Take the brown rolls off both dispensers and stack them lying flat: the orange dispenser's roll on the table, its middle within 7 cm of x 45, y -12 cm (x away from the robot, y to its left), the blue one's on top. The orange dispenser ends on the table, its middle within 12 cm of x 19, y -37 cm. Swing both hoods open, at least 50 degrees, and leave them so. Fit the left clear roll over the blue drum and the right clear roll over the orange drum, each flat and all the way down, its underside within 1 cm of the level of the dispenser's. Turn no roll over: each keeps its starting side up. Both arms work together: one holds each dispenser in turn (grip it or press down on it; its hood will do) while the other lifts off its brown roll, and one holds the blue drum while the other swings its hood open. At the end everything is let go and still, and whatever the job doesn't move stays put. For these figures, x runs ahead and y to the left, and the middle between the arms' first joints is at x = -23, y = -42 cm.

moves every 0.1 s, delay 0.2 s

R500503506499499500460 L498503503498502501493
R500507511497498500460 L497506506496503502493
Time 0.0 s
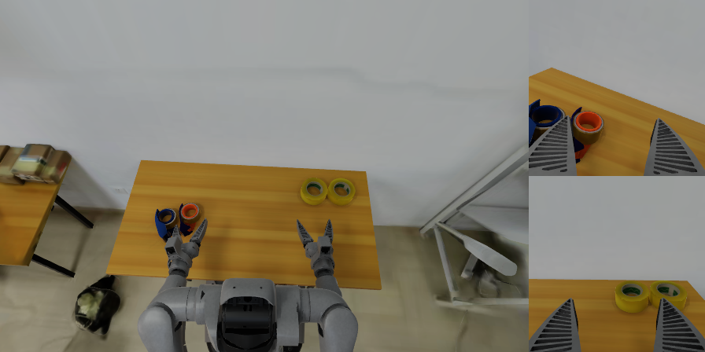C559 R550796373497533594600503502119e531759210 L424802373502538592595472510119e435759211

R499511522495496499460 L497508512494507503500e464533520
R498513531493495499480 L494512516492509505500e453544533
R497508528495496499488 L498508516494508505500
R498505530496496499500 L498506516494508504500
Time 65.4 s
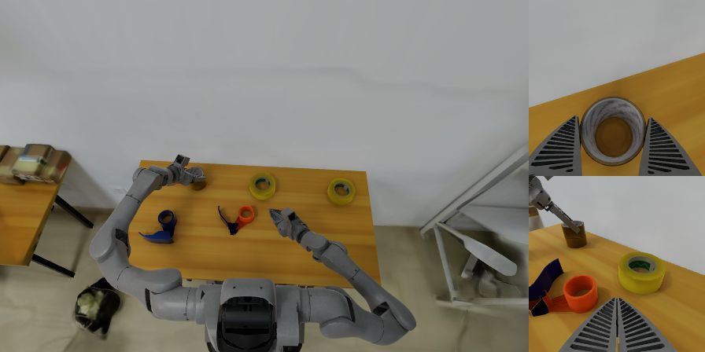C559 R507822396451554569581500558005e596778269 L417828448526581552590500456099e371736328

R534507506497506498522
R537508506496506498513
R537509507495506498505 L499495499
R536509507495505498500 L499491498
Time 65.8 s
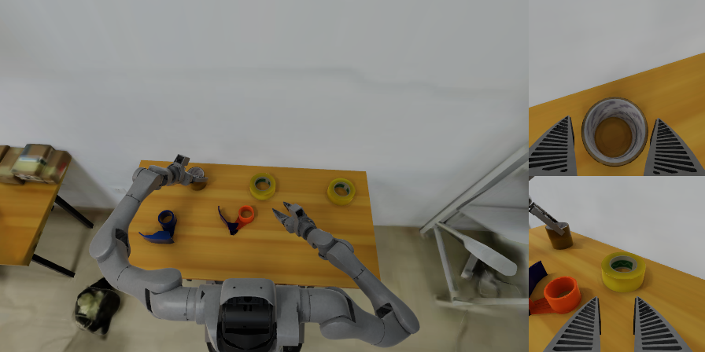C559 R518820400457555571585499552052e598776269 L417828448526581552590500456118e371736328

R536508509496505497500 L500488496
R524508504497503498500 L501492496
R524508506496503498500 L503487495
R530508509495503498500e500501510 L507479493
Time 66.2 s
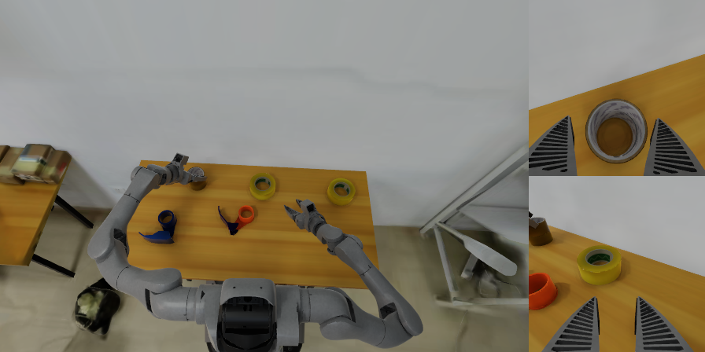C559 R531821404463559572589500546055e599774270 L416825448525581553590501456118e370735327

R537505514495504497500e501500513 L508473492500502500500
R524504509497503498500 L506483494
R523503509497503498500 L518494497499502500500
R529505511496503498500 L533501498498503500500
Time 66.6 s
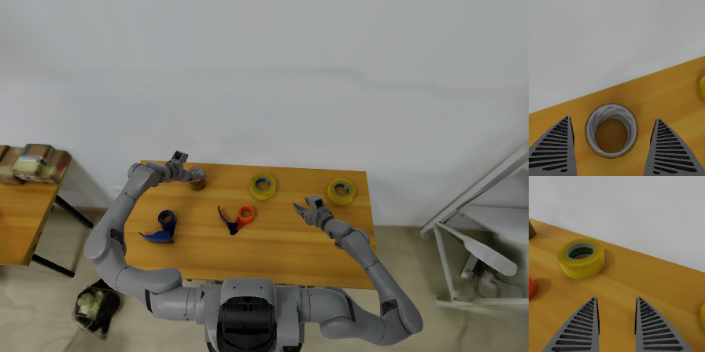C559 R542823408467564570591500542055e600774273 L417817446526581553589501455118e369733326

R536504515496504497500 L544501498498504499500
R526503510497503498500 L533501498499503499500e506498512
R525503510497503498500 L532503498499503500500e507497512
R530504511496503498500 L533498503500503500500
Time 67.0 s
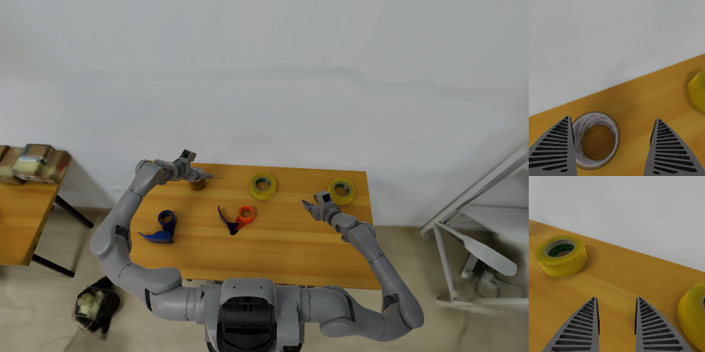C559 R553824412472567568592500538055e601773278 L427817445527582550588500452118e372734330

R535505513495503498500 L542500501499504499500
R525504508496502499500 L531503498498503500500
R525503509496503499500 L531504498498503500500
R528506510495503498500 L535505498498503500500e513497516
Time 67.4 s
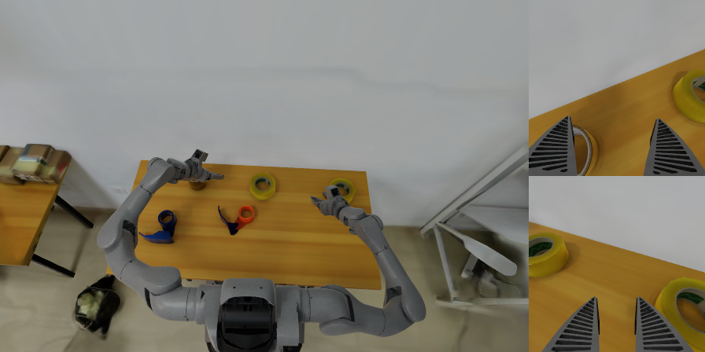C559 R564825417476571566594500534055e603770283 L440818446528583549586501449118e376735336

R535504513495504498500 L542505498498504500500e515496519
R526501510497503498500 L528496504
R525502510497503499500 L530498503500503499500
R529505510496503499500 L535504500499503500500
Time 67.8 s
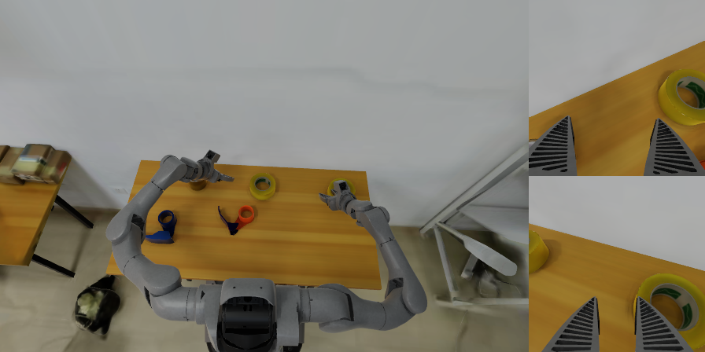C559 R575826421480575564595500530055e605767289 L452820445529584546584501446118e381735342

R537503514495504498500 L541505499499503500500
R528501511497503498500 L531504497498503500500e514492514
R529498513498503498500 L530507498498503500500e515491514
R532503512496504498500 L531501507
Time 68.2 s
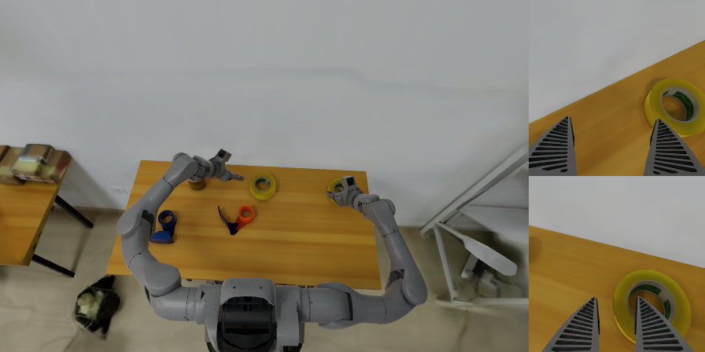C559 R584828425483578560596501526055e605764296 L464821445530585544582501443118e388736347

R537501514496505498500 L538505503
R527497512497503498500 L531507499
R523498509497502499500 L526508499e515496510
R522499509498503499500 L523510499e514495509
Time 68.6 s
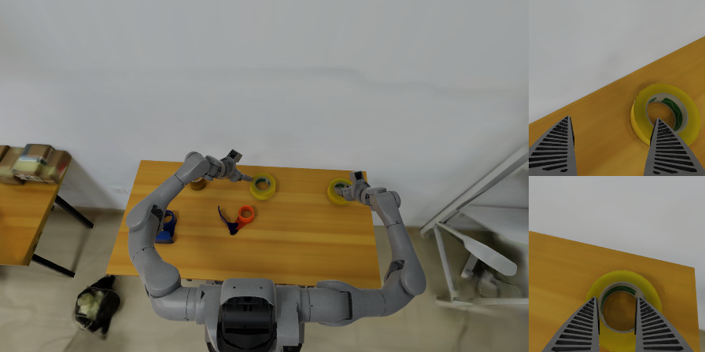C559 R595829429487581557598501522055e605762302 L475823447530585544581501442118e395735352

R522500508498503499500 L519502504
R515502505498502499500 L517503502
R513501504 L515505500
R511502502498501499500e501493507 L512504500
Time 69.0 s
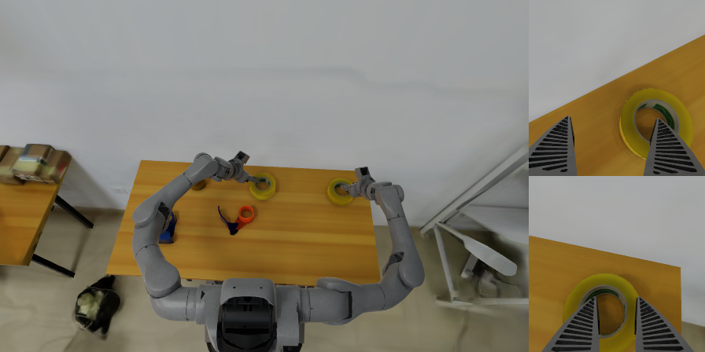C559 R603828432489583555598500519055e604760308 L483826447530585544581501442118e400735355

R510503501e501493506 L509503500
R509497504 L507503500
R508500502499501500500 L506503500e505494503
R509502501 L506504500e505493504
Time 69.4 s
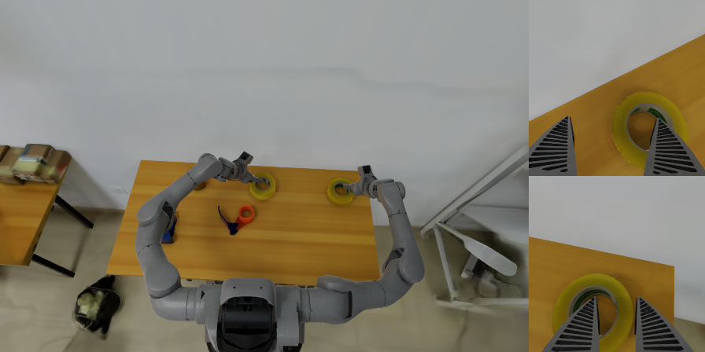C559 R606829433490584554598500518055e604758310 L487827447531585543581500442118e403735356

R508502501 L506499503
R506503499498501499500 L505500502
R504503499 L505501499
R503502498 L503501498
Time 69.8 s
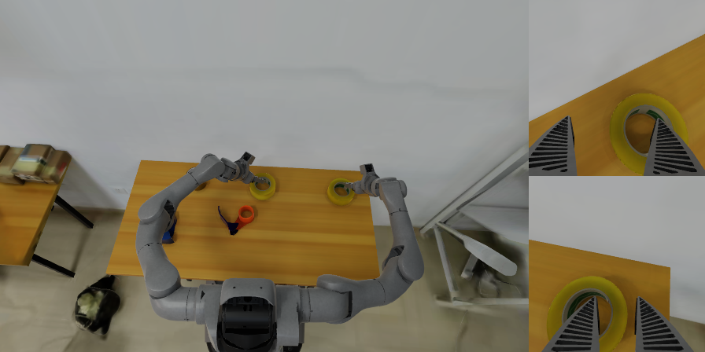C559 R608828434490584553598501517055e604758312 L488829447531585544581501442118e404734357

R504504497 L502501498
R504504497 L502501498
R504504497 L502501498
R502503498 L502501498
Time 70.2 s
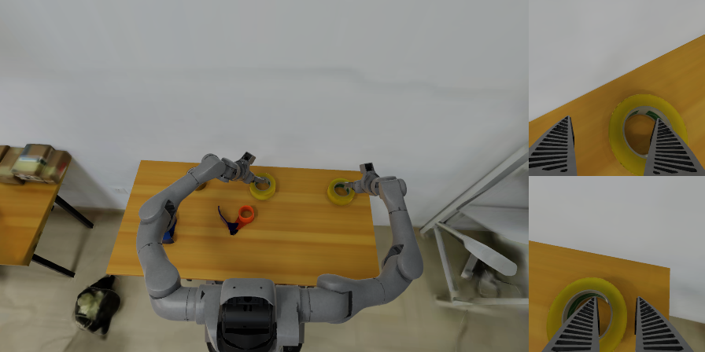C559 R608828435490584553599501517055e604758313 L489829447530585544581501442118e405734357

R501502498 L502501498
L502500499
hold
hold
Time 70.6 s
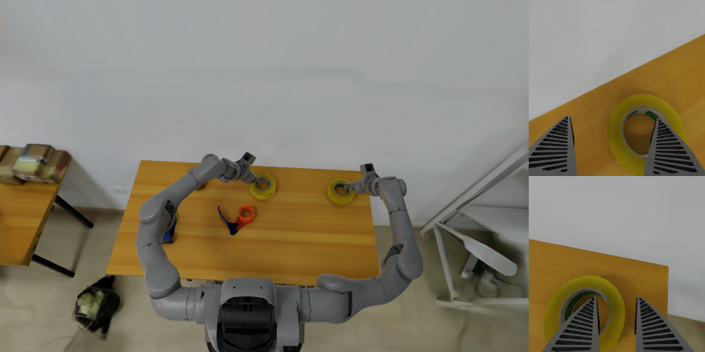C559 R609829434491585552599500517055e604758313 L489829447531585543581500442118e405734357

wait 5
R500504500 L500504500500501500500
R500508501 L501508500
R499513502 L500512503
R498513502 L501514502
R498512502 L501514501
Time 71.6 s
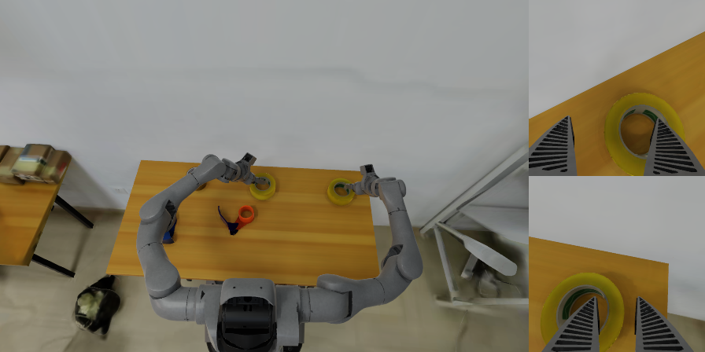C559 R609831434491585552599500517055e603758313 L490830447532585543581499441118e405734358

R499510502 L500511501
R499508502 L499509502
R499507503 L499508502
R498506503 L499508502
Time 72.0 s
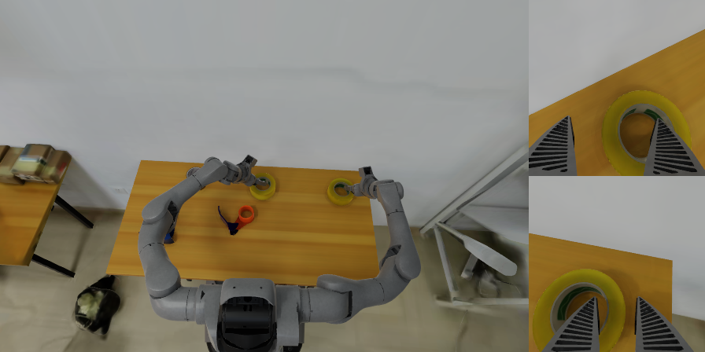C559 R609835434491585552599500517055e603760313 L491835447532585543581499441118e407736358

R498505503 L499508502
R499504504 L499507502
R499504503 L499506501
R498501503 L499504501
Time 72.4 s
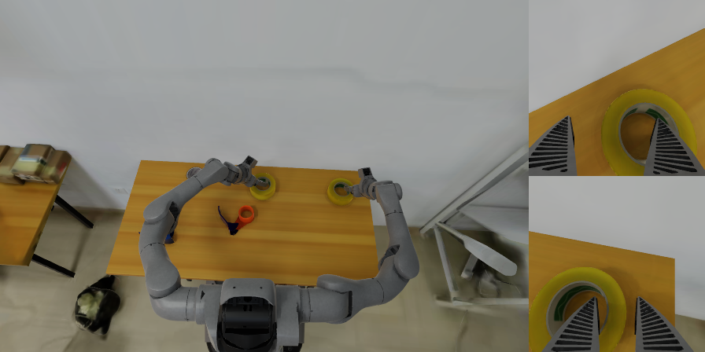C559 R609838434491585552599500517055e602761313 L491837447532585543581499441118e408737358

R499499503 L498503501
R499499503 L498502501
R499499503 L498502501
R499499503 L498502501
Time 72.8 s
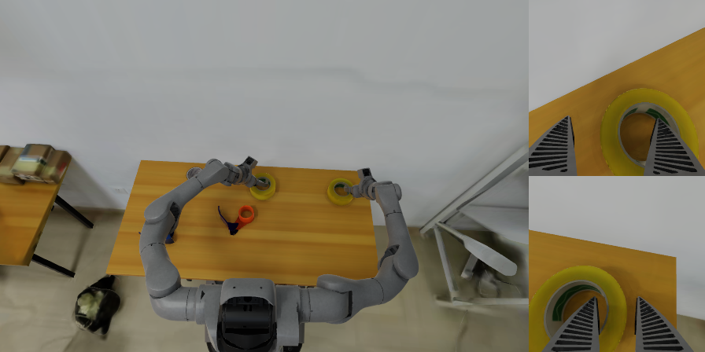C559 R609839434491585552599500517055e602761313 L492838447532585543581499441118e408737358

R500498502
hold
hold
hold
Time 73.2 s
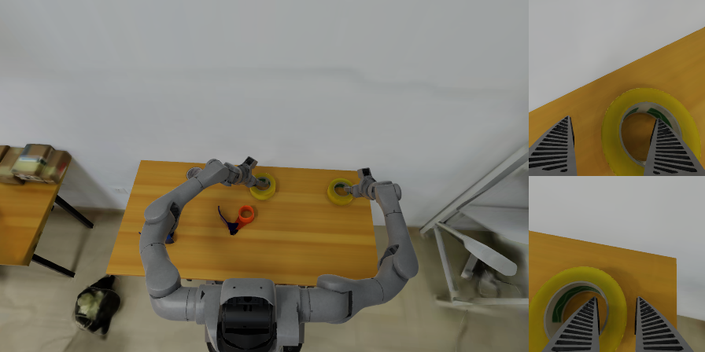C559 R609839435491585552599500517055e602761313 L491838448532585543581500441118e408737358

R500499501501500500460 L500500500500500500460
R500500501501500500460 L500500500500500500460
R499500499500500500463 L500500500500500500460
R499500499500500500470 L500500500500500500460
R499500499500500500470 L500500500500500500460
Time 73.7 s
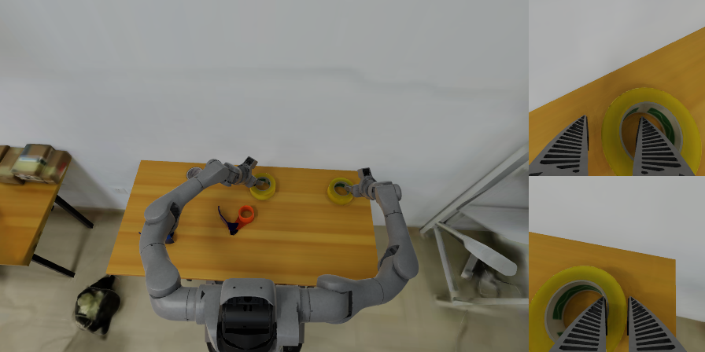C559 R609839435491584553599500517031e602761313 L491838448532585543581500441071e408737358

R499501499500500500470 L500500500500500500460
R500501500 L500500500500500500468
L500500500500500500468
L500500500500500500468
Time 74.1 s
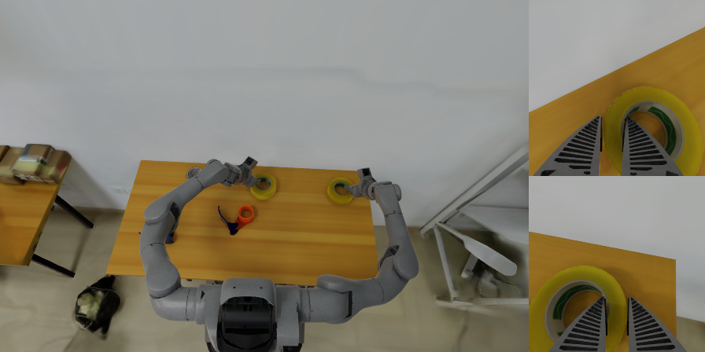C559 R609839435491584553599500517031e602761313 L491838448531585543581500441032e408737358

R500498500 L500497500
R500496500 L500495500
R500490500 L500490500
R500485501 L500485500
R500487503 L502486500
R500492503 L502492500
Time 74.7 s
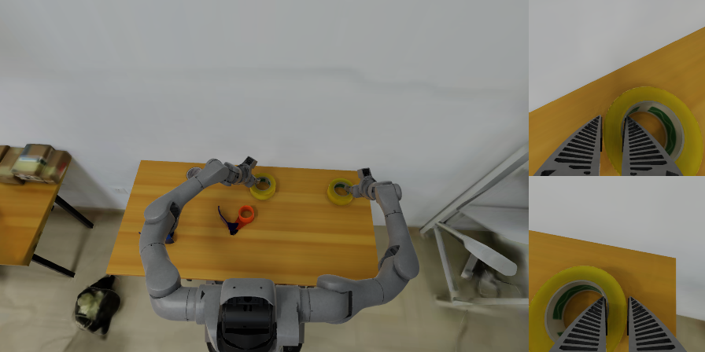C559 R609838434491585552599500517031e602761312 L491837448531585543581500441032e408737358

R500495502 L502496500
R501495502 L502496500
R501496502 L502496500
R500497502 L502496500
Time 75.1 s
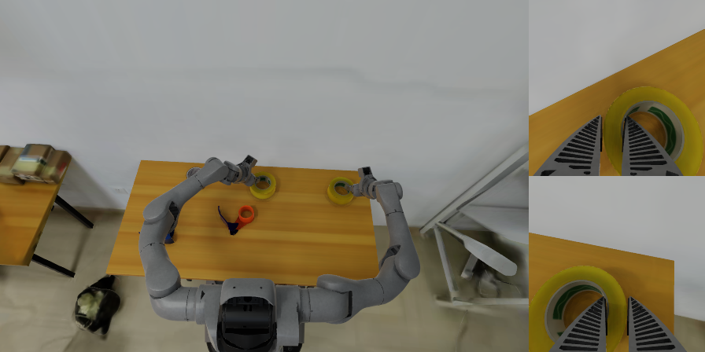C559 R608836434491585552599500517031e602760313 L491836448531585543581501441032e407736358

R500497502 L502497500
R500498501 L501498500
hold
hold
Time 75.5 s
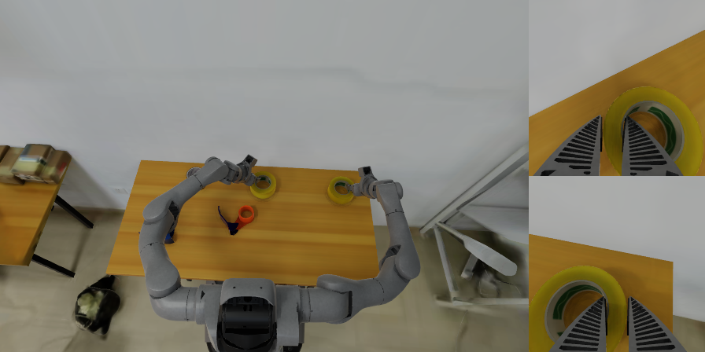C559 R609835435491585553599500517031e602760313 L491835448531585543581500441032e407736358

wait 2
R499494500 L500493499
R497488500 L499486498
R484484499500497500490 L492478493
R473484497500494500490 L485474487
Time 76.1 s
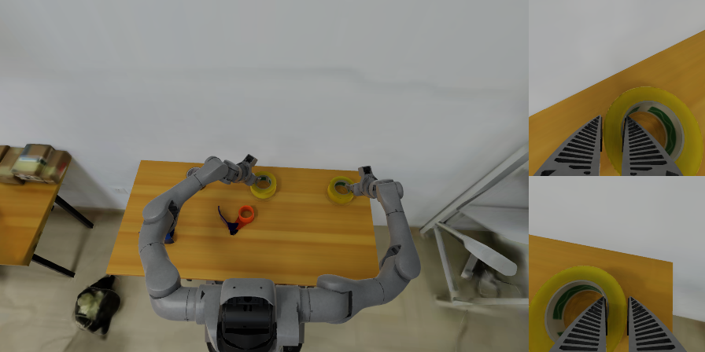C559 R608834435491585553599500517031e603760313 L491833447532585543581500441032e406735358

R470486496500494500490 L482475485
R470491496500494500490 L476483484
R466496494500494500490 L470490482
R463499493500493500490 L466494480499499501490
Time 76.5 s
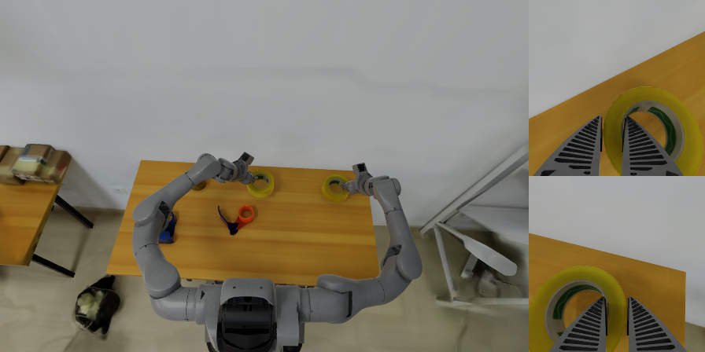C559 R598828434488585552597500523031e603758313 L487822442532584543580499441032e399733355

R474501495500495500490e503496499 L475497486
R475500495499495500490e503495500 L474500489500498501490
R474494498501494499490 L469502488
R465493498501493500490 L462503487500497500490e473491478
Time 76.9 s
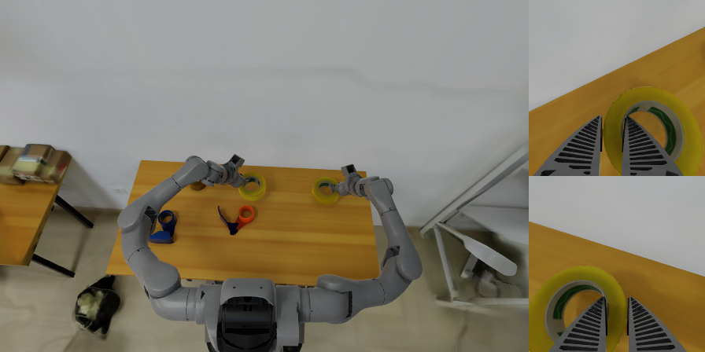C559 R586828431483585550595500531031e603759312 L477819436532585543581500441032e389731349

R474499496500495500490 L472503492e481490484
R473499496499495500490 L472500493
R468498495499494500490 L469498491501498500490
R462497495500493501490e499496506 L461501490501497501490
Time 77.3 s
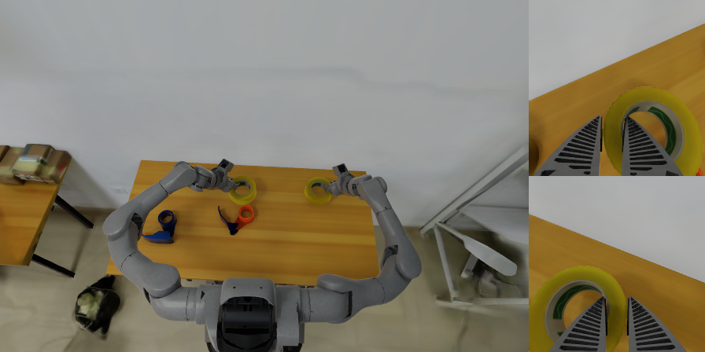C559 R575826431480585549592500538031e603758313 L465820431531585543582499443032e380729342

R473498497500495501490e503493503 L472503493
R478493501501496500490 L472502494500498501490
R472492501502495499490 L468501491500498500490
R461496494500492500490 L461501490501497500490
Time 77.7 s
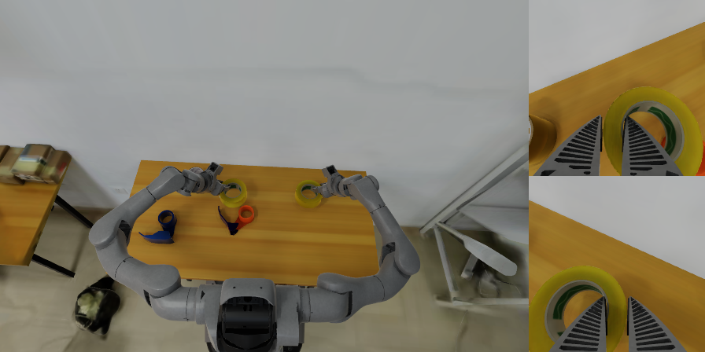C559 R563825428476585547589501545031e602758315 L454819427530585543583499444032e373726334

R472499495500494500490 L471502493
R474497498500495500490e500494507 L471502493500498501490
R470497497500494500490e499493509 L468501491500498501490
R464489500502493500490 L461501490501497501490
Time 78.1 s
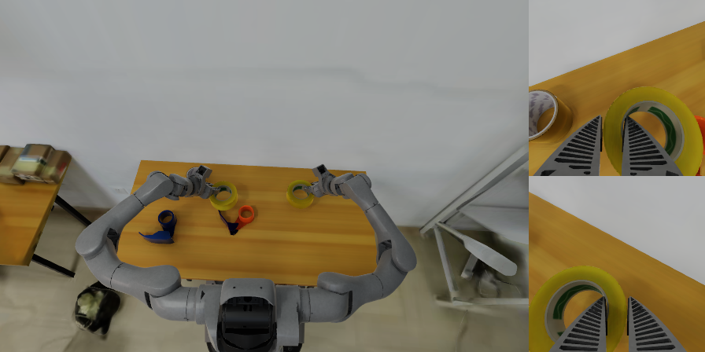C559 R552825427472585544585501552031e601759318 L443819423529585544584499446032e368723326

R475492502502496500490 L472502493
R472498496500495501490 L471502493501498501490
R469498495500494500490e496495511 L468501491501498500490
R462496494500493500490e494493514 L460501489500497501490e493492473
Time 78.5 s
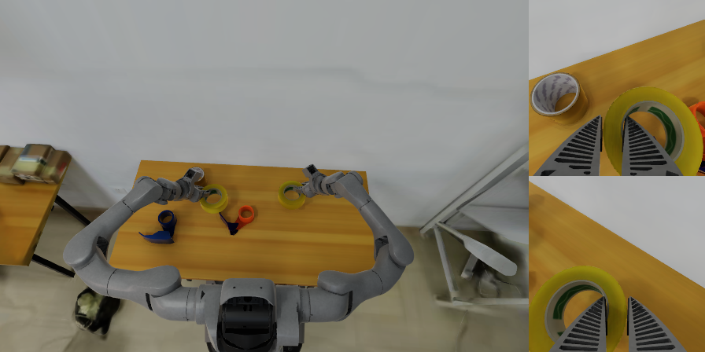C559 R541823426469585543581500558031e599757322 L432819420528585545585499448032e364719317

R474490502502496500490 L471502493500497501490e496496481
R474492501502496500490 L471512485498497501490
R468498494500495500490 L467508485
R461499490499495501490e491497513 L455520475497496501490e498514468
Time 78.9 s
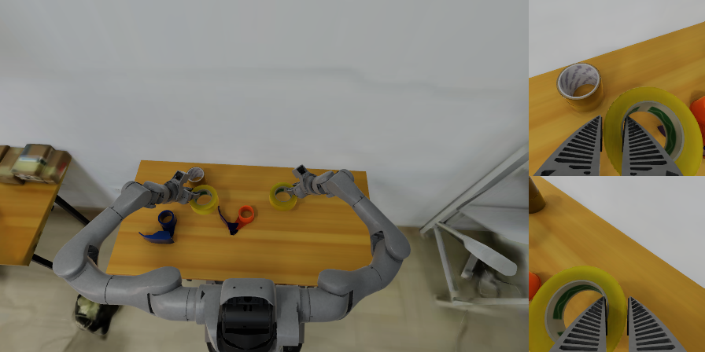C559 R530822424467585541577500563031e597756326 L421816418527584547587500450032e362717309

R473499494500497500490e497492509 L461529469494497501490e498517473
R475493499502498500490 L456527468494496501490e498514470
R470493496502498500490 L453528466494495501490e496521468
R462499488500497501490 L451529465494495501490e495528467
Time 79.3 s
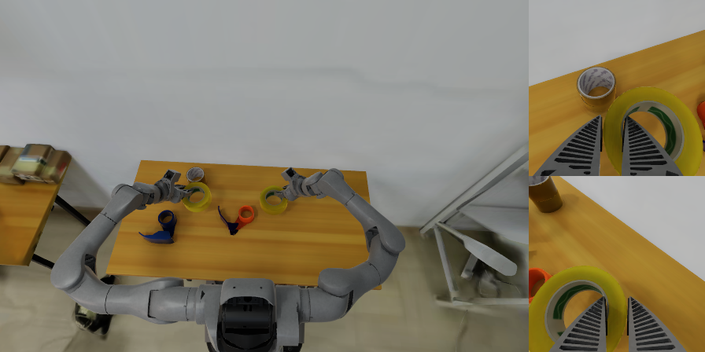C559 R518822421465585539574500567031e594756330 L412813418526582551588501452032e361720301

R474500491e495495508 L463529469494496500490e496527476
R474501490e496493508 L470527473495496499490
R472495494 L469511484498496499490
R466495492 L464511484498495500490
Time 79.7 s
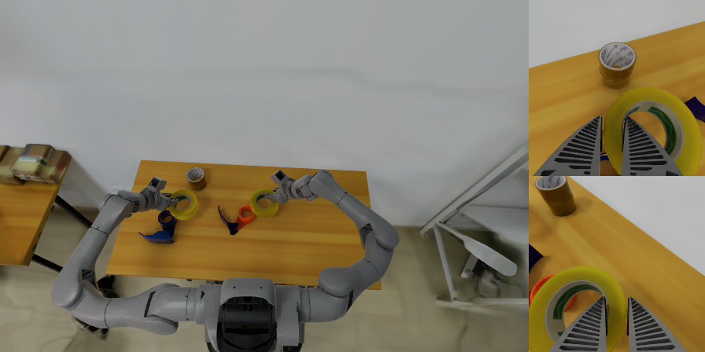C559 R507822417464585537572501569031e590757333 L397817410523584549590501456032e359728291

R473500491 L474512485498497500490
R477501492e494495508 L477510488498497500490
R479501492e496493508 L478507491
R481495497 L478505493500498501490
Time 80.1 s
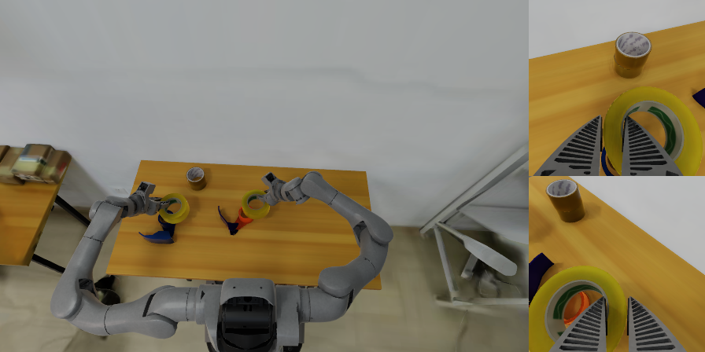C559 R497822414464585538573500569031e587757336 L386819406522584549592500460032e359731285

R484496499 L483505494500498500490
R486500495 L486505494
R489500496 L487504496
R491500497e500493504 L489504497500498501490
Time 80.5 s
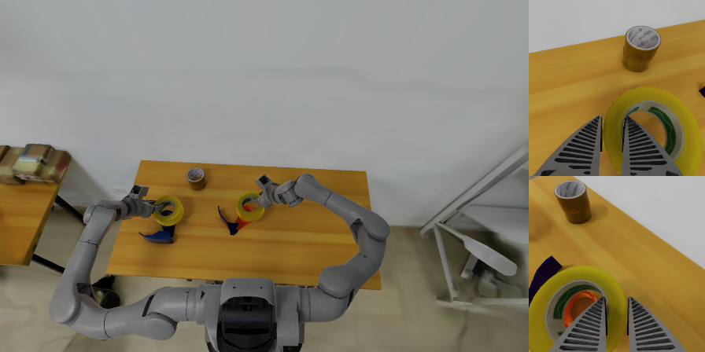C559 R491822412464585538573500569031e585756338 L380820403521585549592499462032e359732282

R492500497e501492505 L490503498
R493495501 L491502498
R494497501 L491503497
R493500498 L490503497
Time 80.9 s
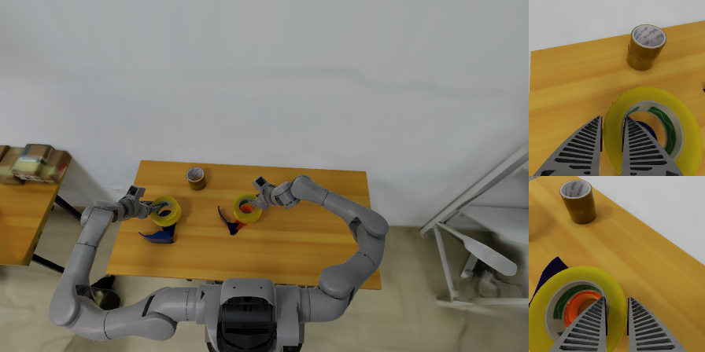C559 R488822410464585538572500569031e585755339 L377820403520584550593499463032e359732281

R494501498 L492503498
R496501499 L494502499
R497501499e501495502 L495502500
R498501499e501495502 L495502500
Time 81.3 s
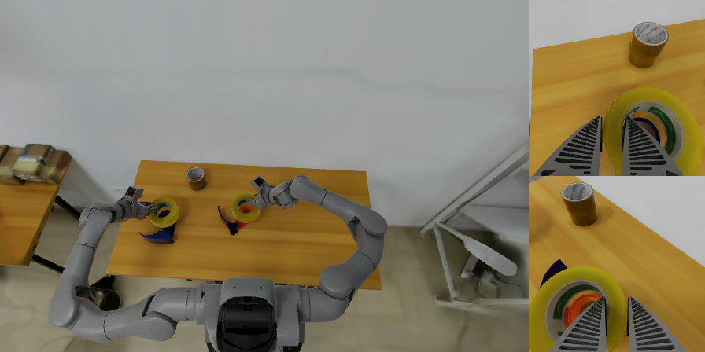C559 R486821410464585538572500569031e584755340 L375820402520585549593499463032e359732280

R498497501 L496502500
R499498501 L496502500
L497501501
L498501500
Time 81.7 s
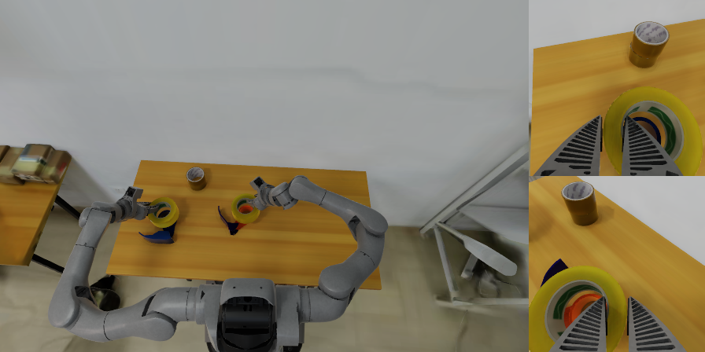C559 R486822410464585538572500569031e584754340 L375821402520585549593499463032e359732280

hold
hold
hold
hold
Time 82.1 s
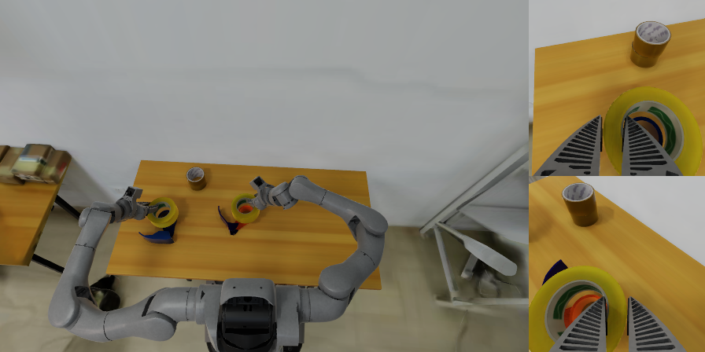C559 R486821410463585538572500569031e584754340 L374821402519585549593500464032e359732280

hold
R500502500 L501501499
R500502499 L501502499
R500504500 L502503497
R500506500 L502505496
R500507499 L502505497
R500507499 L500503500
R500509499 L500506500
